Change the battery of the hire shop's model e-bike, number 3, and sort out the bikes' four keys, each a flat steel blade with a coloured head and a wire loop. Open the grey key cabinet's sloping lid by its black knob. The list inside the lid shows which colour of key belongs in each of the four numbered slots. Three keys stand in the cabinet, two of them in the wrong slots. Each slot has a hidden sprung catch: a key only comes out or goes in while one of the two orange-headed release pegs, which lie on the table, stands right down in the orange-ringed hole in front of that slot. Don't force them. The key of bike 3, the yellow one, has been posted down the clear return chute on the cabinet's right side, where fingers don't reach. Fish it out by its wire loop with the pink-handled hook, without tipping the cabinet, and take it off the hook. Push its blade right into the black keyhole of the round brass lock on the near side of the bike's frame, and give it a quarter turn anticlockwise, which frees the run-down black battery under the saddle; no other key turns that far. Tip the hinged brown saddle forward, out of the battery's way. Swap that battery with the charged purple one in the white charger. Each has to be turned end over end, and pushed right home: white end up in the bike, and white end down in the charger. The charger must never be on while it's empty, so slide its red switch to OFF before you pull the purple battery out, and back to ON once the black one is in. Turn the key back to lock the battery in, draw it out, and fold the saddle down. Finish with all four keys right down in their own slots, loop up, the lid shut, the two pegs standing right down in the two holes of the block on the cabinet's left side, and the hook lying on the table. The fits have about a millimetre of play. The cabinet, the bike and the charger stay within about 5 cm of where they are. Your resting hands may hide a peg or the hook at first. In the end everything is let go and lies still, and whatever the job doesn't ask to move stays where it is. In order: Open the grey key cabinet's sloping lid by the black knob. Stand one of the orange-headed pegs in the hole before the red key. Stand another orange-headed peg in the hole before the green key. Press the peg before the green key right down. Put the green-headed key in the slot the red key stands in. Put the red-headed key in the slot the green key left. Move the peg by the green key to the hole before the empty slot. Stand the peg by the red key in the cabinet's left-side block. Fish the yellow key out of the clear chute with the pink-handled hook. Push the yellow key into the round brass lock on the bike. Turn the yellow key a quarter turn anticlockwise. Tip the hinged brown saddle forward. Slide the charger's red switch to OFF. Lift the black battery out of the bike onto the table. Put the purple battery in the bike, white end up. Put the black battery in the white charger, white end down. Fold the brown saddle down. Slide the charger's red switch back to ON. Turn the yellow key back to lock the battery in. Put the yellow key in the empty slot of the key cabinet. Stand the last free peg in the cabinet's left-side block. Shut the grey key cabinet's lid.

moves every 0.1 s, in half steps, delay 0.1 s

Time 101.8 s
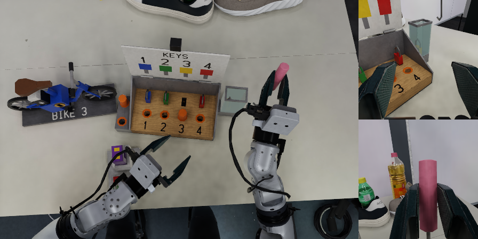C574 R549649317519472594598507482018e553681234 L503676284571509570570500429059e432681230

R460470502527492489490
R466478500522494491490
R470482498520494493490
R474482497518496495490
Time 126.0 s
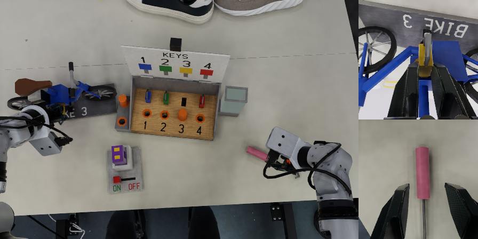C574 R557700284455587521544502590039e571651230 L427691309516585551405527486012e420645245

L500498504500500500519
L500500502500500500514
L498504498
L500508496
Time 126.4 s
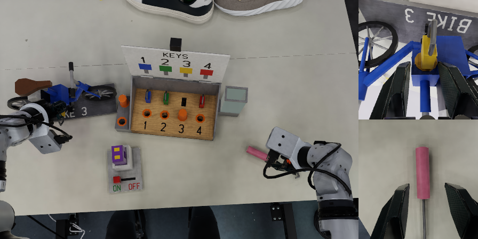C574 R557700284455587521544502590039e571651230 L427690311516584552405528486029e420645245

L500506496
L500504498
L493472478502500502500
L488438457506498502500
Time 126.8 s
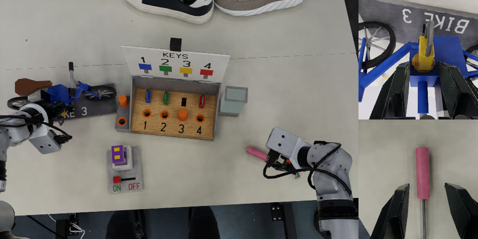C574 R557700284455587521544502590039e571651230 L426690310515584552405526485029e419644244

L498442470522496501500
L516470495534496500500
L523490511544494502500
L519480517550492505500
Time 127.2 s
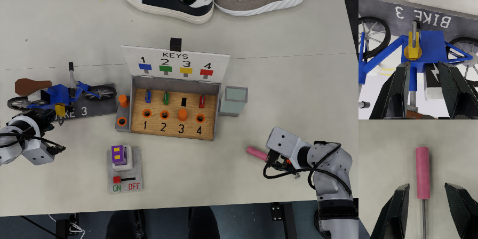C574 R557700284455587521544502590039e571651230 L424685305509579561405524483029e415642234

L517480511550492507500
L512478505550490507500
L512480499552490507500
L510482493552490507500
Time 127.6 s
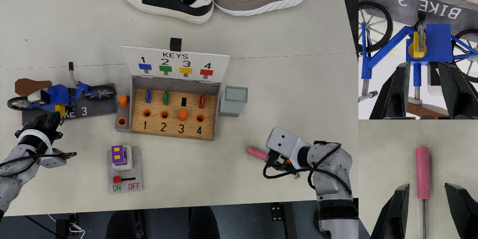C574 R557700284455587521544502590039e571651230 L425686304502561579405526483029e412643227

L510492493542492506500
L510500495530496504500
L510506497520498503500
L506510496516500503500
